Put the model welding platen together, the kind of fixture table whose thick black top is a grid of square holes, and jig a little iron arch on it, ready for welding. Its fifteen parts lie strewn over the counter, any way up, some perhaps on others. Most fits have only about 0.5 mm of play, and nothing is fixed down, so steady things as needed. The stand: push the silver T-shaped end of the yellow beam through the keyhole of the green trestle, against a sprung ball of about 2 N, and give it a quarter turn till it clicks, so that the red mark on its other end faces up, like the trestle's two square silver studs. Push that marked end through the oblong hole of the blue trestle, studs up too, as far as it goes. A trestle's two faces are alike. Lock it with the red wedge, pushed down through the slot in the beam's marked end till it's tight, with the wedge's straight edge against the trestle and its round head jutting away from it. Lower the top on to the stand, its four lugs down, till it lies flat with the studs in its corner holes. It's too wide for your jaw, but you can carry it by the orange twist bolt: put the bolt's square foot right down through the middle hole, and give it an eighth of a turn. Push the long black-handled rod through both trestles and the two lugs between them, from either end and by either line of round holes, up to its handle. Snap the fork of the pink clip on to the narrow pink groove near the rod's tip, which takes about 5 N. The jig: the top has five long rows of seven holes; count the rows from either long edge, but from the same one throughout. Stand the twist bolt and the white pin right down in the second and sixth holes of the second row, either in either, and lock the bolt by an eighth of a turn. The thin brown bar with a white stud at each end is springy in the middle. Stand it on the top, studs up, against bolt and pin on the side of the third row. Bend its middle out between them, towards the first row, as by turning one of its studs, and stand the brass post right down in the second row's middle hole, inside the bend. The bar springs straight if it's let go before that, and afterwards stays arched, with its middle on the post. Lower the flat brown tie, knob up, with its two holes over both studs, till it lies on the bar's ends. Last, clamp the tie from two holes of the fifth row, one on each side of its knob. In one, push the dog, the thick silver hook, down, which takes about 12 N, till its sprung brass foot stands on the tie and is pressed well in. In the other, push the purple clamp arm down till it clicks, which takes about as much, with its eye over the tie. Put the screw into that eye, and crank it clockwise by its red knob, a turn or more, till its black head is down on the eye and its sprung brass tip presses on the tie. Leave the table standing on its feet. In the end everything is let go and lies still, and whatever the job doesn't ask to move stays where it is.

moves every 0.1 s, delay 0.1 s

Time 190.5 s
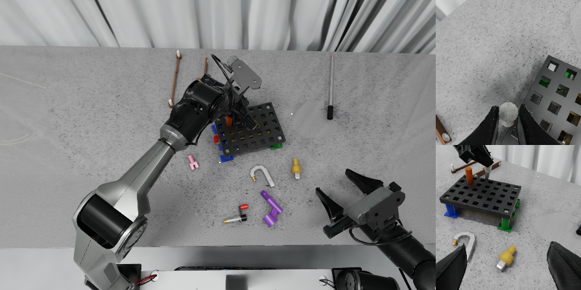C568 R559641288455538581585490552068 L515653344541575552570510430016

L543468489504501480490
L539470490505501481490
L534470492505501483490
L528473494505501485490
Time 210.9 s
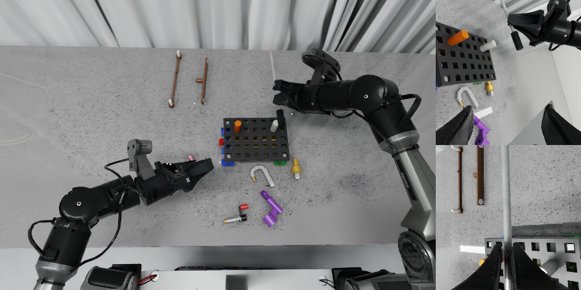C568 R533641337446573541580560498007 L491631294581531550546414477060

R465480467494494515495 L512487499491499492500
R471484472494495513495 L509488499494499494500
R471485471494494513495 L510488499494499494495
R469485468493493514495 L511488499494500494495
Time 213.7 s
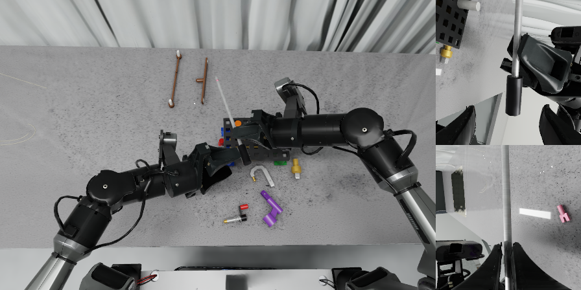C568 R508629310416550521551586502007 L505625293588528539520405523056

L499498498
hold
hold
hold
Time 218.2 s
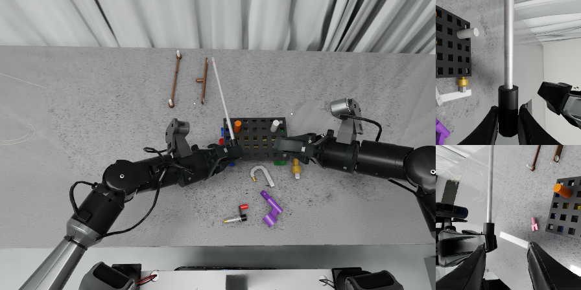C568 R531622301422546542560573533037 L507630300584535542542410491016

R530516497521505488508 L486516510517507518490
R530517497520505487505 L485516510517507518490
R530519498520505486508 L484516511516507518490
R530521499519505486506 L483516511515507518490
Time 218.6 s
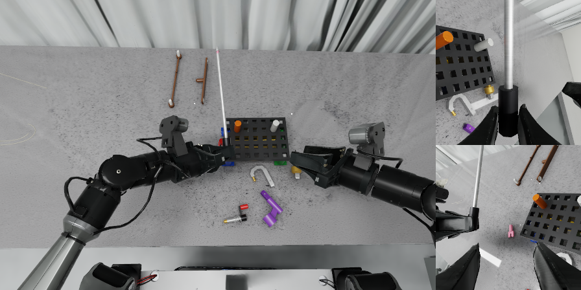C568 R540625296428543555569555547047 L502634302581542542555422471016

R529523498518506485508 L482516512515507519490
R528524499518506484505 L481516512515507519490
R527525499517506484508 L480516512515507519490
R528527500516506483506 L479516512514508519490
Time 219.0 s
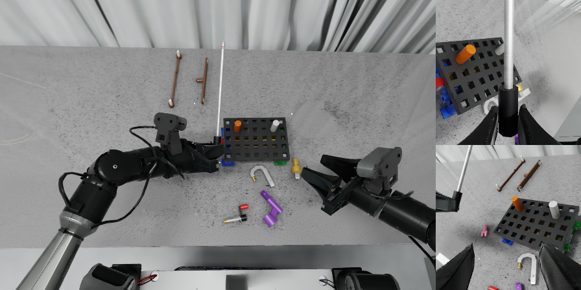C568 R547629291437540566577531555057 L497638305576549543565440454016

R528528500515506482508 L477515513513508519490
R527529500514507482505 L476515513513508520490
R525529501512507482507 L475516513513508520490
R525528502511507483505 L474516513513508520490
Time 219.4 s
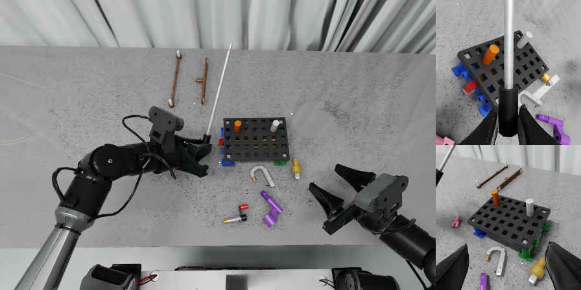C568 R553635287446537576583504556066 L490641307570558543569462439016

R521524505507506487500 L473515513512508520490
R517520507504505490500 L472515513511508521490
R512514509500505495500 L471514513511508521490
R510510510498504498500 L469514512510509521490
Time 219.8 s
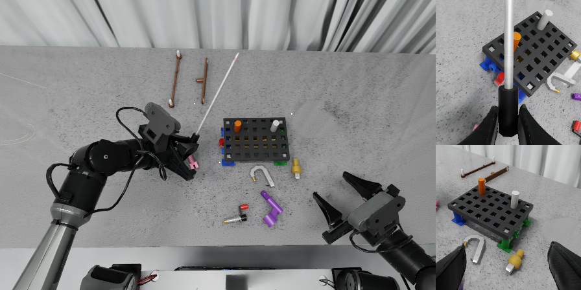C568 R557639285453535581583489554069 L482645310561566543568484428016

R509509511497504500500 L468514512510509521490
R508510510496504500500 L467514512509509522490
R506510509496503501500 L466514511508509522490
R505510509496503501500 L464513511508509522490
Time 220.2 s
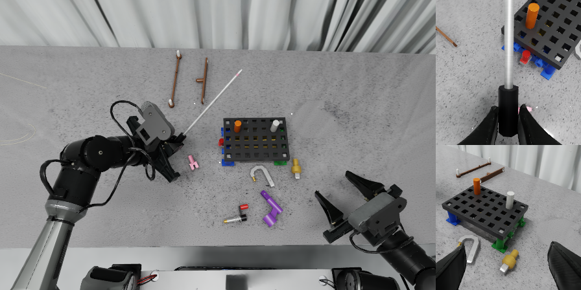C568 R558639286454535582584488553069 L473648312552574543559506419016

R505510508496502500500 L463513510507510522490
R505506507497502500500 L462514510506510522490
R503504503 L461520510505510523490
R501502501 L461525510504511523490
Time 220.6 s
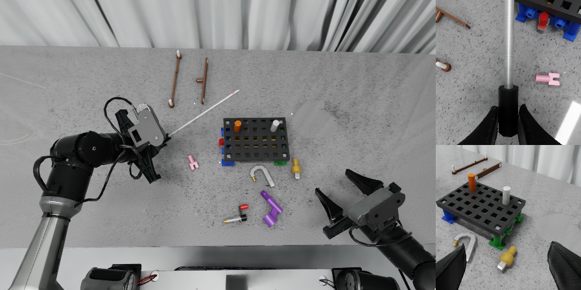C568 R559641288456538581585490551069 L462652313541581542544523413016

L461532508503511522490
L462538507503512521490
L471531506502508516490
L473529505502508515490
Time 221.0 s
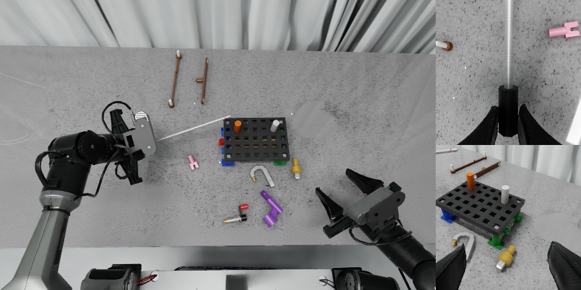C568 R559641288456538581585489551069 L452661314530587539526532409016

L473527504502507514490
L474528503501508514490
L479522503501505511490
L483519502501505510490
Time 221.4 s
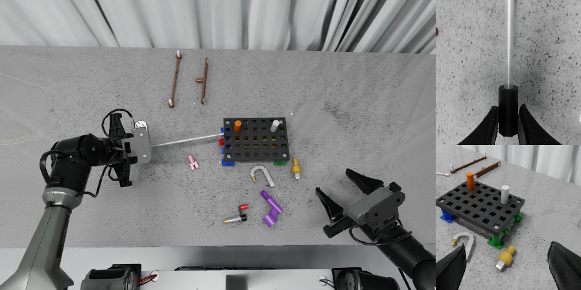C568 R559641288456538581585489551069 L447667314524589537514535407016

L484518502501505510490
L485519501500505510490
L485518501500504509490
L487515501500503507490
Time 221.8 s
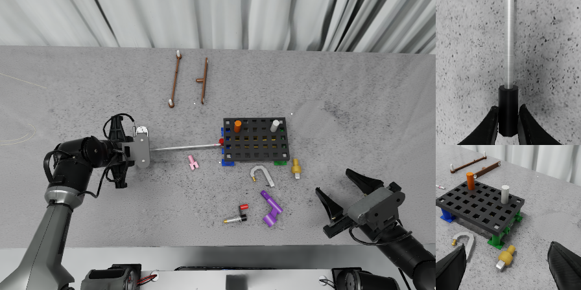C568 R559641288456538581585489551069 L445670314521591536506536407016

L492513502501502507490
L496512502501502506490
L498511502501501506490
L500510502500500505490
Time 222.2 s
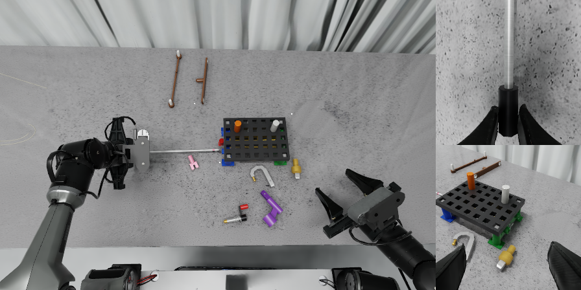C568 R559641288455538581585489552069 L444672313519591536502536407016

L500508502500499504490
L498508502500499504490
L496507503501500503490
L495507503501500503490
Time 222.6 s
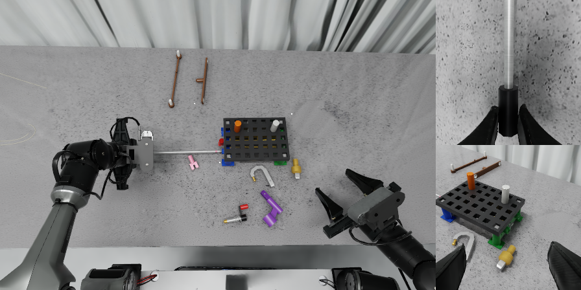C568 R559641288455538581585489552069 L446672313519592535502536407016

L495507503501500504490
L495507503501499503490
L495506502501499503490
L497503501
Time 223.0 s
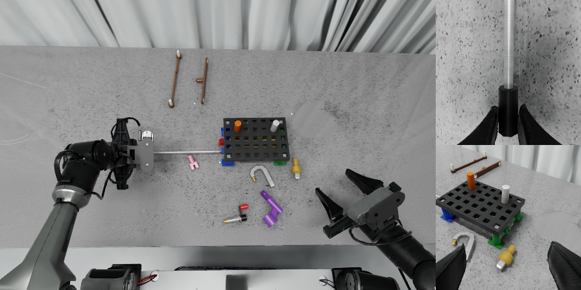C568 R559641288455538581585489552069 L445673314517592536502536407016

L498501501
L500500500
hold
hold
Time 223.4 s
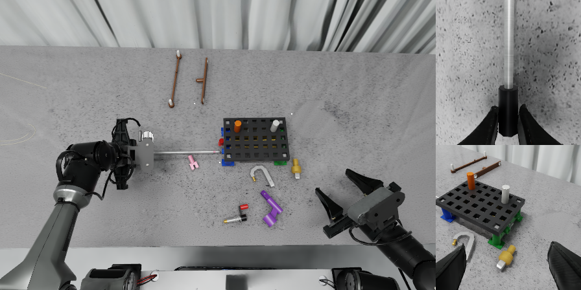C568 R559641288455538581585489552069 L444674314516592536501537407016

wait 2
L502499501499501499490
L504498502
L504498501
L504497501
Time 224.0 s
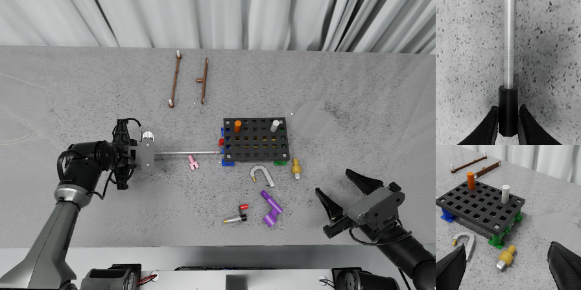C568 R559641288455538581585489552069 L445674314516592536501536407016

L503497501
L502497501
L501497501
L501497500
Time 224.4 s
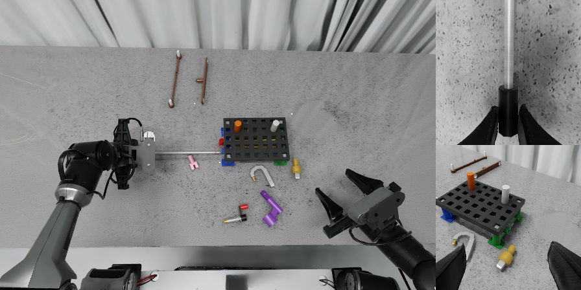C568 R559641288455538581585489552069 L445674314516592536501536407016

L501498500
hold
hold
hold
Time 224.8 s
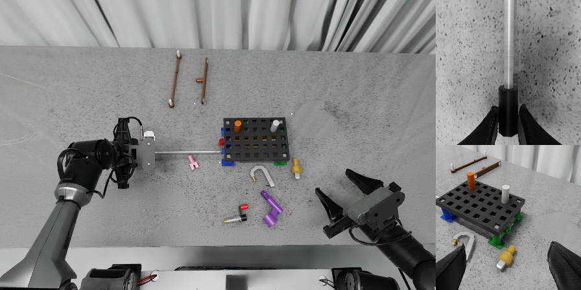C568 R559641288455538581585489552069 L445674314517592535501536407016

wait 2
L502500500499500500490
L504501500
L505501500
L505501499
L503500500
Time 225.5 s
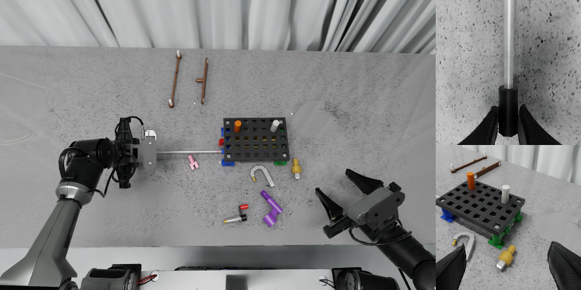C568 R559641288455538581585489552069 L447674314517592535501535406016

hold
hold
hold
L503500500
